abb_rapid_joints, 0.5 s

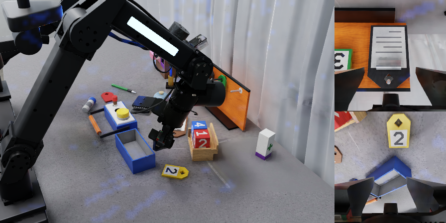R joints -4 123 86 -65 -21 -140, 347 -217 92, -20 37 -91, -74 -67 -10, 57. L joints -24 149 119 -6 -15 -11, 639 22 121, 81 -7 -59, 9 100 0, 82. Camera 23 -833 611, 41 74 -53, 87 -49 0
T_ROB_R: MoveAbsJ [-4.1,122.6,85.6,-64.6,-20.6,-139.7], vmax, fine, tool0;
T_ROB_R: g_MoveTo 57.3;
T_ROB_L: MoveAbsJ [-23.9,148.9,119.3,-5.8,-15.5,-10.6], vmax, fine, tool0;
T_ROB_L: g_MoveTo 81.9;

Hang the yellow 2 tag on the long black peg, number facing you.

T_ROB_R: MoveAbsJ [-4.3,129.8,88.2,-57.8,-9.9,-141.8], vmax, fine, tool0;
T_ROB_R: g_MoveTo 57.2;
T_ROB_L: MoveAbsJ [-23.9,141.5,110.1,-3.9,-16.4,-11.3], vmax, fine, tool0;
T_ROB_L: g_MoveTo 83.2;
